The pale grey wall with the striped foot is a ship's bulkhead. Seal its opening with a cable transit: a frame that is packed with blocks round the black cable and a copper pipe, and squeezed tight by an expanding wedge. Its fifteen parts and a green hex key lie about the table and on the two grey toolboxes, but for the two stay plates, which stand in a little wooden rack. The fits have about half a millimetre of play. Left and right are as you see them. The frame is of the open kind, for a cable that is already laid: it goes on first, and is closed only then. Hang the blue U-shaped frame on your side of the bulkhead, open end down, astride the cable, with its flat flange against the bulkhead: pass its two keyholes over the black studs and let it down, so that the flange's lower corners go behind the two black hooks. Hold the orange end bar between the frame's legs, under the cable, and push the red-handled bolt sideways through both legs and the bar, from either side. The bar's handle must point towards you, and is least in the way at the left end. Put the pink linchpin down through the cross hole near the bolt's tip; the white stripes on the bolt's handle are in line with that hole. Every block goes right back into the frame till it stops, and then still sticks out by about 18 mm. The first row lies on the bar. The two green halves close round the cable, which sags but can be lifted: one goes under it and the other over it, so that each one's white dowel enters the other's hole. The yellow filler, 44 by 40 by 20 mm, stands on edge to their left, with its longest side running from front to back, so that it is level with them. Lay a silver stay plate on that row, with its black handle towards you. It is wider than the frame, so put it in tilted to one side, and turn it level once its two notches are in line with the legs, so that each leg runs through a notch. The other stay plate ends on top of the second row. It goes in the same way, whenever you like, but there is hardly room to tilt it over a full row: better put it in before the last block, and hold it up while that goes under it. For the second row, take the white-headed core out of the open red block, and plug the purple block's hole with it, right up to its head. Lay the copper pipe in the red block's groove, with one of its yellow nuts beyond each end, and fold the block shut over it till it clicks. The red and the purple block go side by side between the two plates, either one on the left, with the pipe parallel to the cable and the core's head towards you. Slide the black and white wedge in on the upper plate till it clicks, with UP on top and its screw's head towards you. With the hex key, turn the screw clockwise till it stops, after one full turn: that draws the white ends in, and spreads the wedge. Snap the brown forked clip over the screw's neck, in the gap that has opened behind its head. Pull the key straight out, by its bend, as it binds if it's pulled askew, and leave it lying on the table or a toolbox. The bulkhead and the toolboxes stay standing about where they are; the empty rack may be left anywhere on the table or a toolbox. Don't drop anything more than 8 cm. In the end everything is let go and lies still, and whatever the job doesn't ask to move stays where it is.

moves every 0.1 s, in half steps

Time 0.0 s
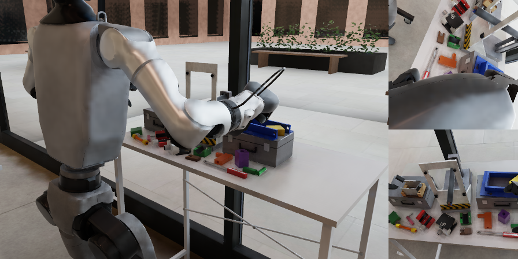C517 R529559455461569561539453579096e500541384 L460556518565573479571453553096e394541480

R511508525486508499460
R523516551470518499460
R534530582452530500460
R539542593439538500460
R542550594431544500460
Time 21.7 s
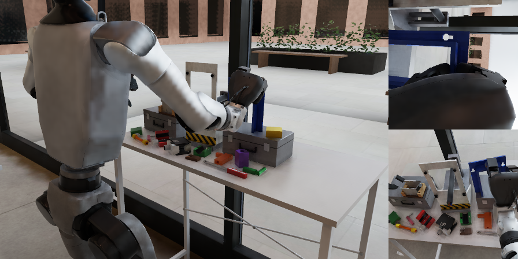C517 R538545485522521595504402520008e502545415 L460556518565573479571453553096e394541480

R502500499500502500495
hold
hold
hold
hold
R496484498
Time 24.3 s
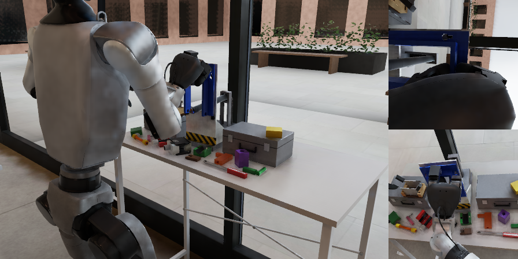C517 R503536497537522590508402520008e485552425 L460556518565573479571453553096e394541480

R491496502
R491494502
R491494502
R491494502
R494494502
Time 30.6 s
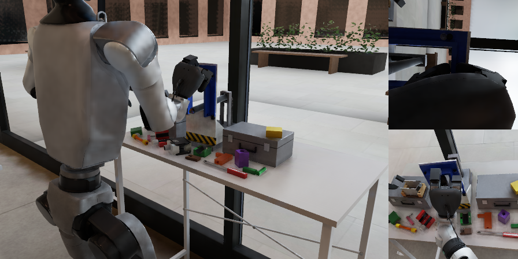C517 R504537500538501593495400503007e481550430 L460556518565573479571453553096e394541480

R500506500
R500504500
R500504500
R500504500
hold
R500504500501500502540
R500504500501500502540
R502502499502500499532
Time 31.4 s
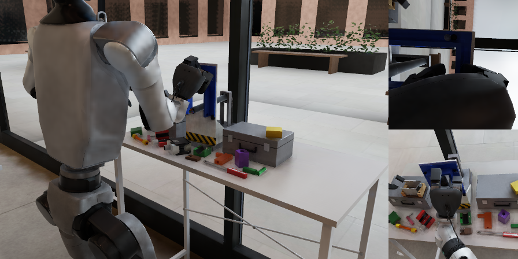C517 R505539501538503593498400505025e481550431 L460556518565573479571453553096e394541480

R500492497503500497520
R499492498503500497513
R499494498503500497510
R499496498502500496508
R500496500500500497507
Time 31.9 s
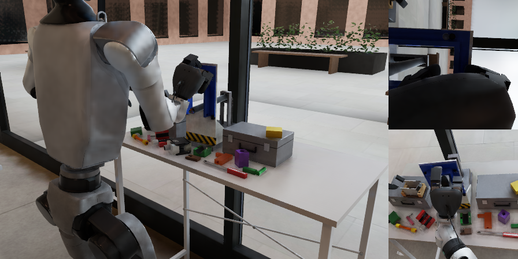C517 R505538500538502593497400503036e481550430 L460556518565573479571453553096e394541480

R500498500499500498506
R498498501500500500505
R498498501502500499505
R489492488500500500505
R480488475500500500505
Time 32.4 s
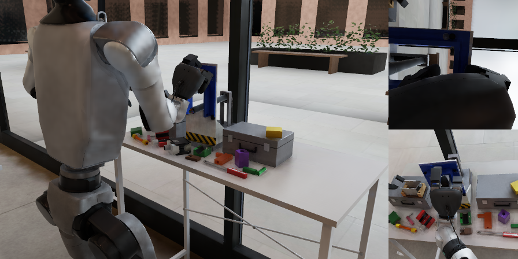C517 R504538500538502593496400504037e481551430 L460556518565573479571453553096e394541480

R477504462485492486505
R480526456471482472505
R495558454452474463505
R500576457440468462505
R508588461436466463505
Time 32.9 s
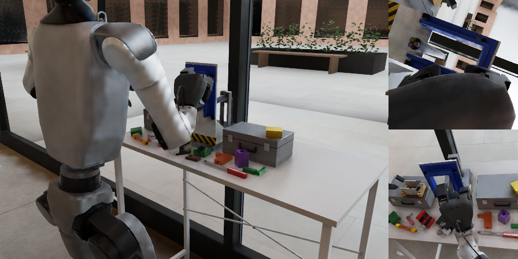C517 R504549489527525593471410532037e491553412 L460556518565573479571453553096e394541480

R515594460433468466505
R524598458431472467505
R530598455430474465505
R534596454430474465505
R542598450427476465505
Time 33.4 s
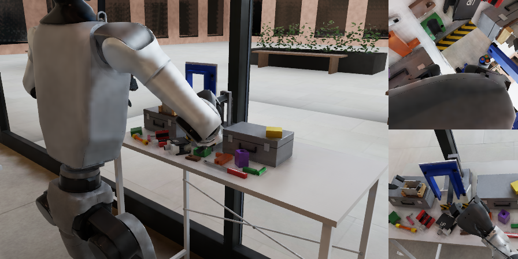C517 R509570480520563575439448560037e504545402 L460556518565573479571453553096e394541480

R545600448427478465505
R546600446426480464505
R543588452434484467505
R540576455442488471505
R532546470467496484505
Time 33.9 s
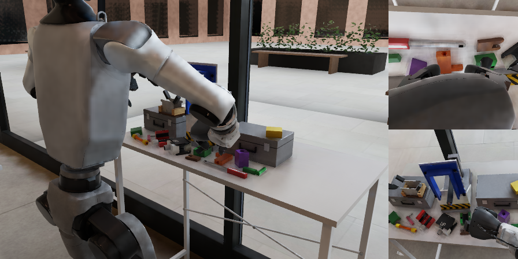C517 R515588471528586543421496561037e509538404 L460556518565573479571453553096e394541480

R524520482485502492505
R518502493497506500505
R516496500500506500505
R516496500500506500505
R516494500502506499505
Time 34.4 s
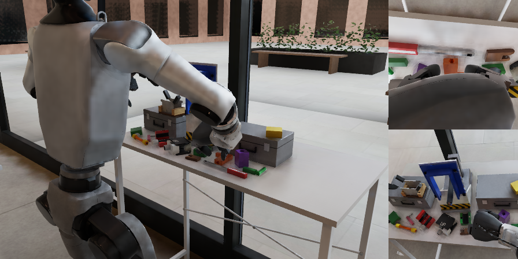C517 R516590469530587539420500560037e510538405 L460556518565573479571453553096e394541480

R514494501503506500505
R510494502503504500505
R506498500501504502505
R502498499501502502505
R502500499500500500505
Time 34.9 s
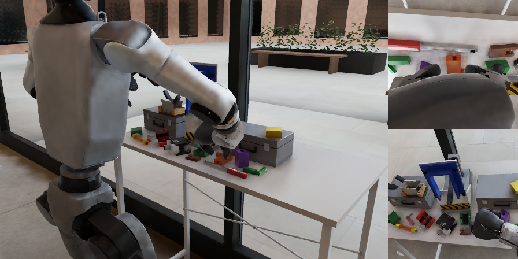C517 R517589469531587539422500562037e510538405 L460556518565573479571453553096e394541480

R500500500500500500505
R498500501500500500505
R498500501500500500505
R500506503500500500505
R501510504500500500505
R504516505500500500505
R505516506500498497505
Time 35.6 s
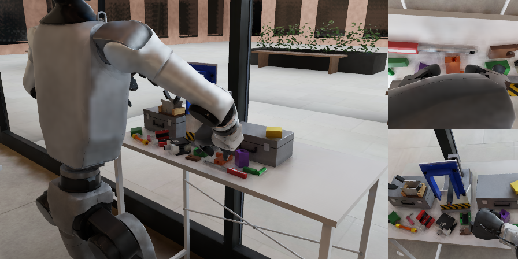C517 R517591470530587539422499563037e509539406 L460556518565573479571453553096e394541480

R504514505500498497505
R506514500497498497505
R506516500499498498505
R505518503499498498505
R505518503499498498505
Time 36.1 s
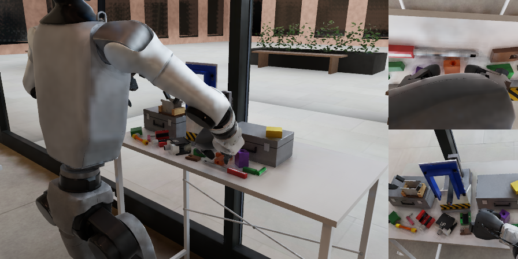C517 R518594471530587540422498562037e507541409 L460556518565573479571453553096e394541480

R506514500497498497505
R503508500497498497505
R502504499497498497505
R500502500499498498505
R500502500499498498505
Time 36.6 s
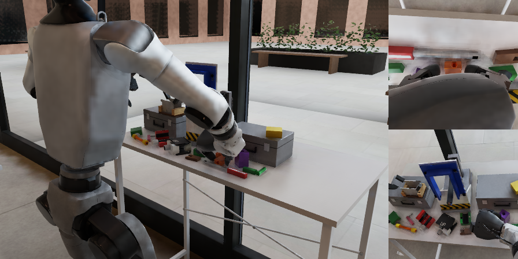C517 R519595471530587539422499562037e507541410 L460556518565573479571453553096e394541480

R500502500499498498505
R499502498499498498505
hold
R499502498499500498461
R499502498500500500461
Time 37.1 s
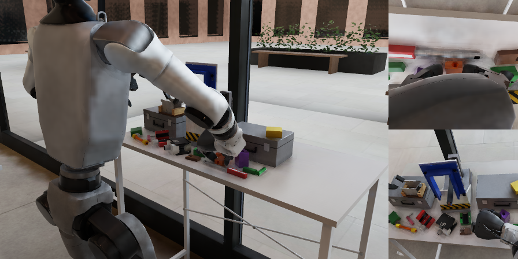C517 R519595471531587539422500562030e507541411 L460556518565573479571453553096e394541480

R496502501500500500472
R496502501500500500478
R499502498500500500478
R499502498500500500478
hold
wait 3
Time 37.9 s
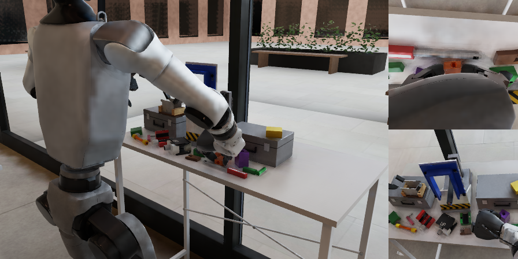C517 R519595471531586540422500562025e507541410 L460556518565573479571453553096e394541480

R496484495 L508488491516510497460
R493466492 L515476481530520495460
R475430498503482516490 L526460466550532491460
R461400510508468530490 L533452458562540489460
R447380515510458539490 L537444454569546488463
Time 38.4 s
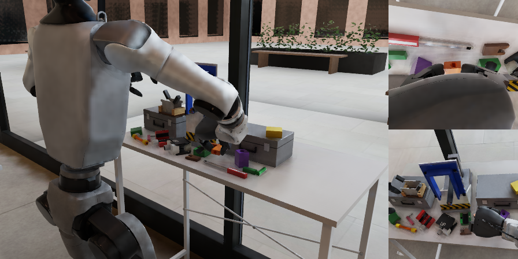C517 R515584470519589542415493552025e511534406 L464549513567574488574437524044e394539481

R435374517511454543490 L536444453569548488475
R426374519510456542490 L535446451567548489487
R425376518510456539490 L530450452566550490500
R422376517512460535490 L527450452567550492500
R422376517512460532490 L523452453566550493500
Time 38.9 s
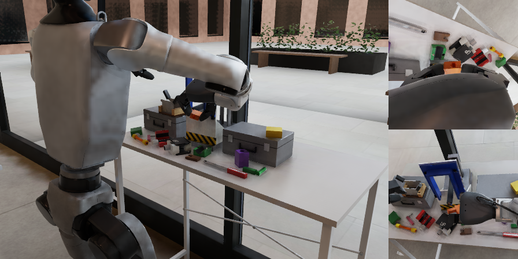C517 R500560473480586546408467521025e516524409 L471537503571570501565434462026e397534487

R422374517513462531490 L516458454563550496500
R421374519512462529490 L510458454564550497500
R429390516512466526490 L502466456562550499500
R438404514513472524490 L494470457562552501500
R465438509509486516490 L487480458561552506500
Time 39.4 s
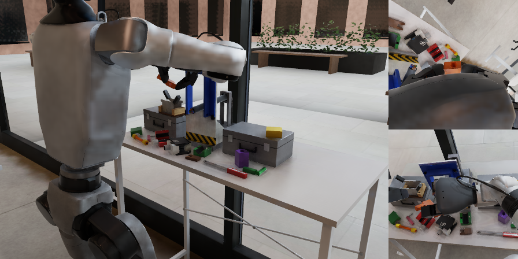C517 R484540476454578543413451496025e516519416 L472527493575566506539464415026e402527493

R487460506508496509490 L482488458559552510500
R500476506505500503490 L481504460560550514500
R500478506505500503490 L484514463563550517500
R502480506 L489520470554542516500
R502480506505502503490 L492522478546534516500
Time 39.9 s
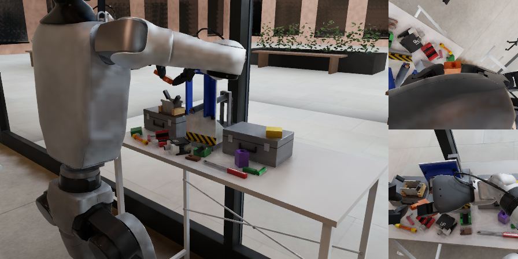C517 R483537476452577543414449494025e516518417 L469527485572569509505508400026e406519496

R502484506 L495516488526520512500
R501490504 L499510496511508506500
R503496503
hold
hold
hold
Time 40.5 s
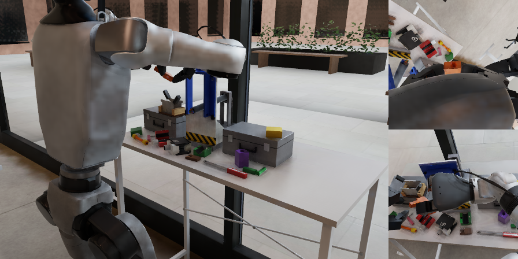C517 R483536477451576544414449493025e516518417 L468529484570571510498517401026e408518497

hold
hold
hold
hold
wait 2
L506502500
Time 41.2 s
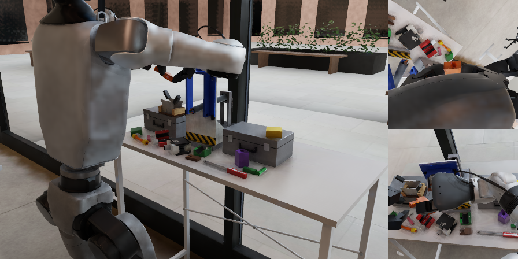C517 R483536477451575544414449493025e516518417 L469529484570571510498516401026e408518497

L510506502498498501500
L513510502498496504500
L512512505498494507500
L510510502498496507500
L508510501
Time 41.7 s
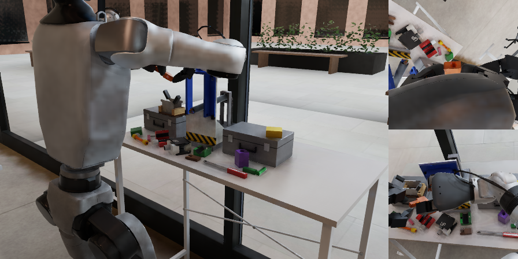C517 R483536477451575544414449493025e516518417 L471531484568573511500515401026e411519497

L508512501
L510512502
L512512505
L511510504
L507506502
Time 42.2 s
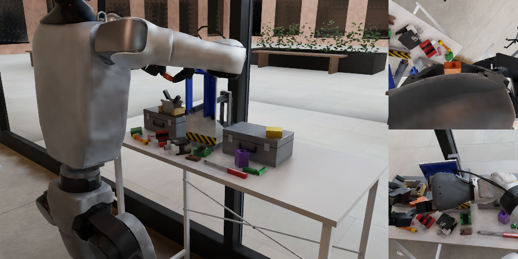C517 R483536477451575544414449493025e516518417 L473533484567574511500514401026e412520498

hold
hold
hold
L500500500502500499476
L500500500502500499476
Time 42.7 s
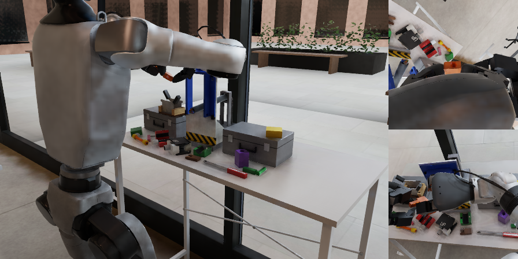C517 R483536477451575544414449493025e516518417 L474534485567574511500515401017e413520498

L500500500500500497485
L499500498499502498493
L499500498500502500493
L499500498500502500493
hold
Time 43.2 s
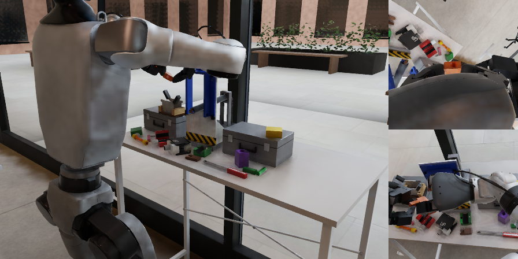C517 R483536477451575544414449493025e516518417 L474534485568573512501515401010e412520497

hold
hold
hold
R500500500500500500518
R500500500500500500518
R500500500500500500515
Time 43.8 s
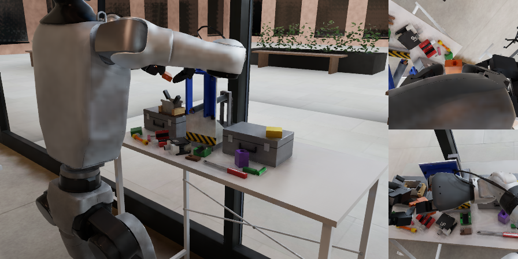C517 R483535477451575544415448493028e516518417 L474534484568573511500515401010e412520497

R500500500500500500510
R500500500499500498508
R500500500499500498507
R500500500500500500506
R499502498500500500505
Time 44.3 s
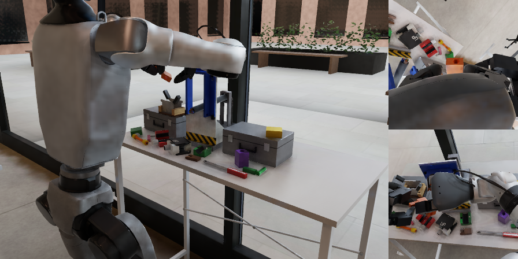C517 R483535477452576544414449493033e516518417 L474534484568573511500515401010e412521497

R508488493500500500505 L504526510500492497494
R516478488500500500505 L507554518499484493494
R527476485498508507505 L512588529502474487494
R531480487496514514505 L516604534504470480494
R546514497490536528505 L519612537509466476494e467556468
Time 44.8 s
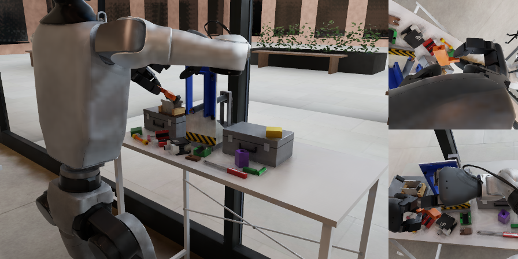C517 R488532475451574546416445500034e517517413 L475551489569569520517512402010e408530493

R553544506485552537505 L521612540510462472494e475532477
R566564512481566543505 L532610536514454467494
R570564510482568540505 L541612528511450461494
R571566505480568538505 L554594516516446457494
R570568498479568537500 L559574510519444457494
